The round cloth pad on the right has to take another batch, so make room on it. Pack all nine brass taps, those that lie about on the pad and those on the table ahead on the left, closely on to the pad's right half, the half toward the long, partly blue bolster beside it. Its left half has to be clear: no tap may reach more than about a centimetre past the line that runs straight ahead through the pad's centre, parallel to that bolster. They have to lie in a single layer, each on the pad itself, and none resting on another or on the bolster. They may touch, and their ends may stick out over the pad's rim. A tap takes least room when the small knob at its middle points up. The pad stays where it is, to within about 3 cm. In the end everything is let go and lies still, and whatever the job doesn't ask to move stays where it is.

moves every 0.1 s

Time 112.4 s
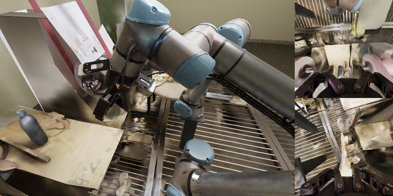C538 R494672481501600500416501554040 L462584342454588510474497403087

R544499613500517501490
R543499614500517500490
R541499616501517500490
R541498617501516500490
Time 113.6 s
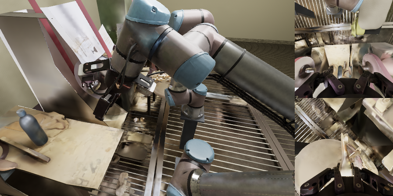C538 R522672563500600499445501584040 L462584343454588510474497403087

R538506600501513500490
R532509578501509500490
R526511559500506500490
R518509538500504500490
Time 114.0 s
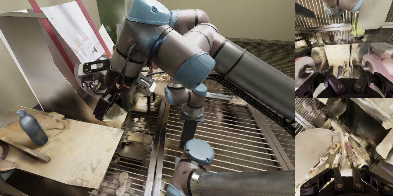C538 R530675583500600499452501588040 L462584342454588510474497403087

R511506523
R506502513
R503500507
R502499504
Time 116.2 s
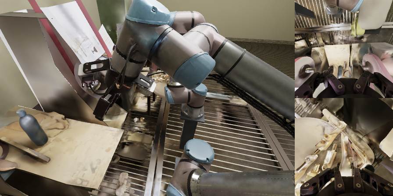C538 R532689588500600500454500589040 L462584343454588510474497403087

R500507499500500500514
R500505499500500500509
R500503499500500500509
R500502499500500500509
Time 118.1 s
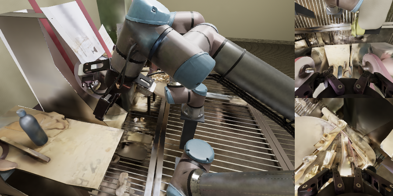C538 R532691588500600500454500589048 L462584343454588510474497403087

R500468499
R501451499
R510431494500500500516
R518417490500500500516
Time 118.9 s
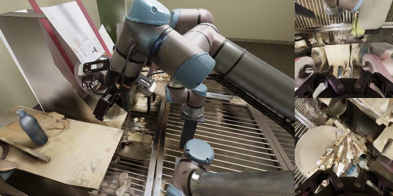C538 R543659583500600500454500589076 L462584343454588510474497403087

R544443474500500500513
R534457480500500500511
R522472486
R513484492
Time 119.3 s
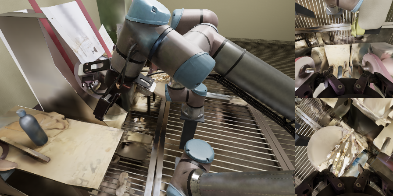C538 R552647578500600500454500589087 L462584343454588510474497403087

R507491496
R504496498
R502498499
hold
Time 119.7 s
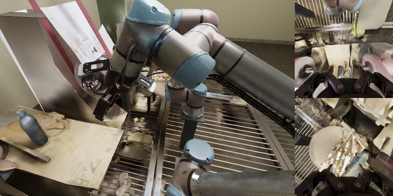C538 R553646577500600500454500589087 L462584343454588510474497403087

hold
hold
hold
hold
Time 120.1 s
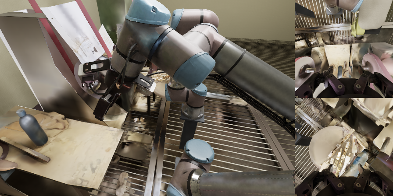C538 R553646577500600500454500589087 L462584343454588510474497403087

hold
hold
hold
hold
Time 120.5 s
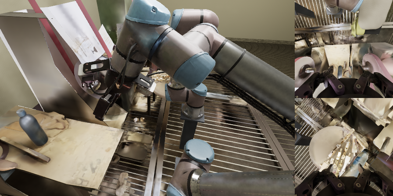C538 R553646577500600500454500589087 L462584343454588510474497403087

hold
hold
hold
hold
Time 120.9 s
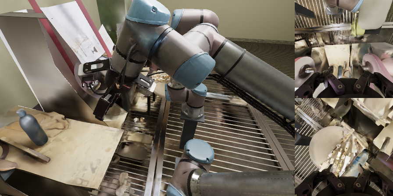C538 R553646577500600500454500589087 L462584343454588510474497403087

done
